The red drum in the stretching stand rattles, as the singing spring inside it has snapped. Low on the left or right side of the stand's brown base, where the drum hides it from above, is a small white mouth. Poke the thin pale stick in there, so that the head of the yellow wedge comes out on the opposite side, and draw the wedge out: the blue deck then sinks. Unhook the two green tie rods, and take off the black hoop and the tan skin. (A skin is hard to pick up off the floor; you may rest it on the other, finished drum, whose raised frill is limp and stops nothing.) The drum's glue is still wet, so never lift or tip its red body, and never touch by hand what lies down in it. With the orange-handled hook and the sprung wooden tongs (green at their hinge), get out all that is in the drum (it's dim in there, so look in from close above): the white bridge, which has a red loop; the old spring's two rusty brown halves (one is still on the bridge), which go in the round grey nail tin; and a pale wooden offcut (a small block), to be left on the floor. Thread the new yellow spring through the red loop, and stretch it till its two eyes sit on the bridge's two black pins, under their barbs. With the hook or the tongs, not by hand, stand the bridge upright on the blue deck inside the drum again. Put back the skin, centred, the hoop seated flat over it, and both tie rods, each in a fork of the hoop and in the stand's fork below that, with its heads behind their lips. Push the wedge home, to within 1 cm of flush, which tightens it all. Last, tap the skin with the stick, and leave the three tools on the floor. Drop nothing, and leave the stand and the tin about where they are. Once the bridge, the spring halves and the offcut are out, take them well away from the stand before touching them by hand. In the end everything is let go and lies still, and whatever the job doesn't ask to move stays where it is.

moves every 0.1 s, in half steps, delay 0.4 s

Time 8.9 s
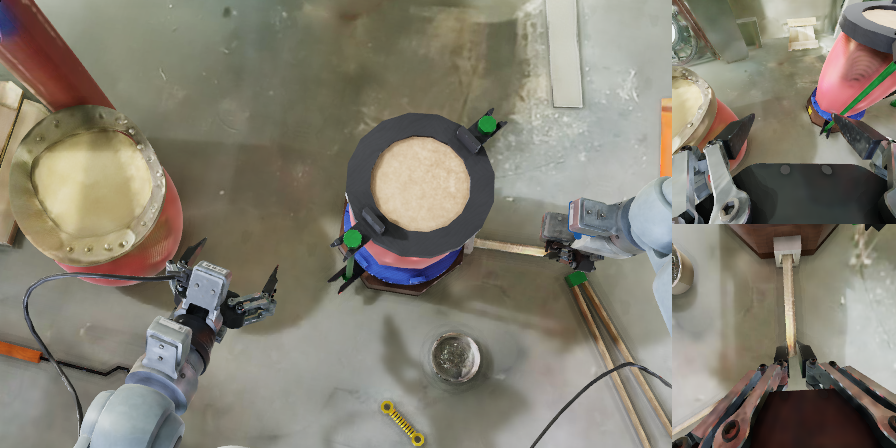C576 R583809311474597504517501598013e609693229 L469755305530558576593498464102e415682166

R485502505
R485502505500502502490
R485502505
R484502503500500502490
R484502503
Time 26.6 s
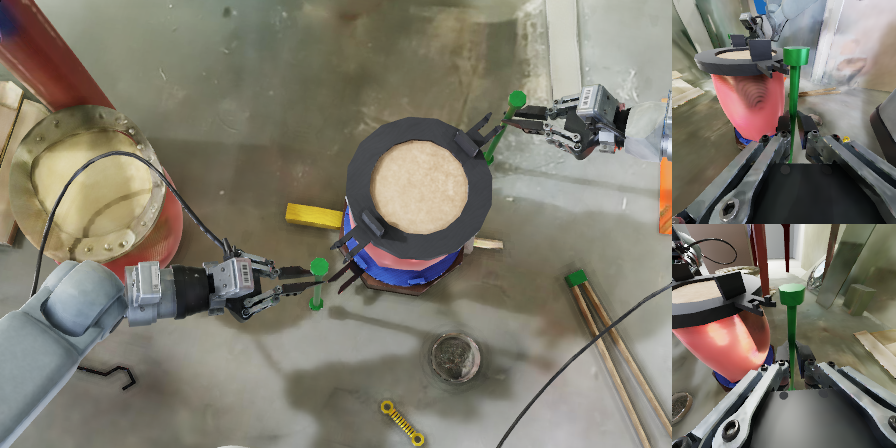C576 R557756350413542527528497596010e606684251 L497755294595529513515496401011e384686217

hold
R529504491496500487491 L484498503510506510490
R558508484489498472491 L468498504522512519490
R549504487492498477491 L477494508517508513490
R535498492494498479491 L478494504517510515490
R546508482491496473491 L470498503524514522490
R566508480490496467491 L464498517527516524490
R560510481490496467491 L469502518523516524490
R549514479488496470491 L473512531521514527490
R549520477488496470491 L477516543519514529490
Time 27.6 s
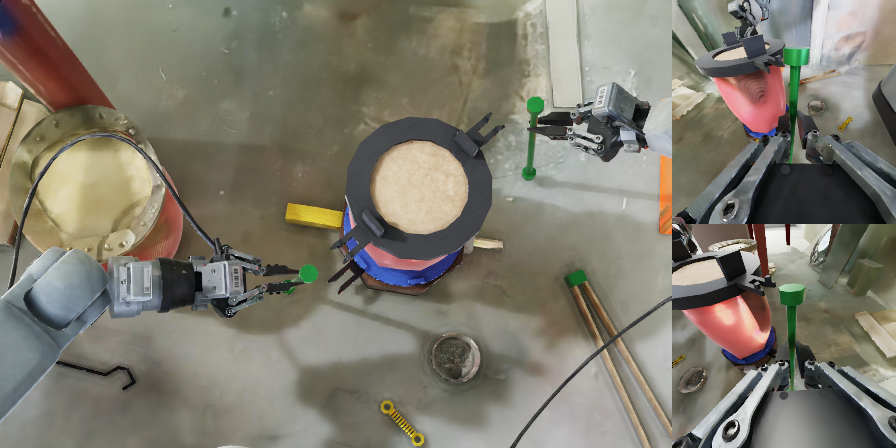C576 R568758346423559522527499596010e613679248 L490756294591541510506512401011e380681220

R544526476490496467491e520468500 L482526550516516532490
R542530474490496467491e518470501 L485532555514516532490
R535536469490494469491 L491538563512514530490
R529538470491494471491 L493542562510512531490
R519528478492496479491 L498528547508508521490
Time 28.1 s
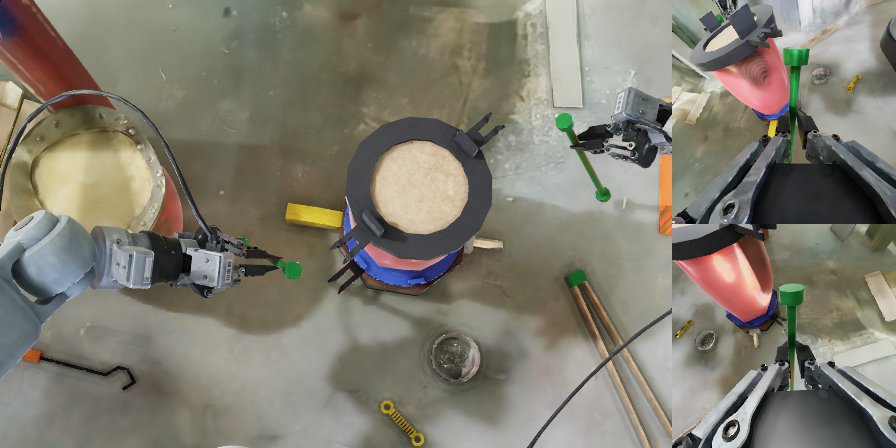C576 R583763341442581514525502597010e619672246 L482760301579561508487529405011e377676226

R517528481495496481491 L498526545507508519490
R522538478493496475491 L489540553507510527490
R514532477493496481491 L496526545506508521490
R510532478493496481491 L496526547506508521490
R520540476493496475491 L491540552507510527490
